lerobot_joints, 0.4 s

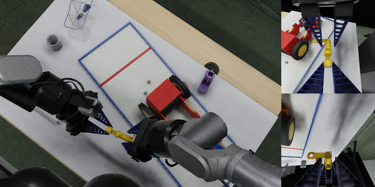R joints -82 -28 99 -90 82 -32 -121, 239 109 134, -19 44 -87, -97 -21 11, 34. L joints -7 70 -46 -100 -46 -37 14, 227 167 131, 12 -82 -56, -97 -21 10, 20. Camera 146 -2 1197, 19 14 -97, 59 -81 0
{"right_j1.pos": -81.9, "right_j2.pos": -27.7, "right_j3.pos": 98.8, "right_j4.pos": -89.7, "right_j5.pos": 82.5, "right_j6.pos": -31.7, "right_j7.pos": -120.7, "right_grip.pos": 33, "left_j1.pos": -7.5, "left_j2.pos": 70.3, "left_j3.pos": -46.1, "left_j4.pos": -99.5, "left_j5.pos": -46.0, "left_j6.pos": -36.5, "left_j7.pos": 14.0, "left_grip.pos": 19}

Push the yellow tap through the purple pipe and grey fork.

{"right_j1.pos": -81.5, "right_j2.pos": -27.8, "right_j3.pos": 98.8, "right_j4.pos": -89.6, "right_j5.pos": 82.4, "right_j6.pos": -31.3, "right_j7.pos": -121.0, "right_grip.pos": 0, "left_j1.pos": -7.5, "left_j2.pos": 70.3, "left_j3.pos": -46.1, "left_j4.pos": -99.5, "left_j5.pos": -46.0, "left_j6.pos": -36.6, "left_j7.pos": 14.0, "left_grip.pos": 0}
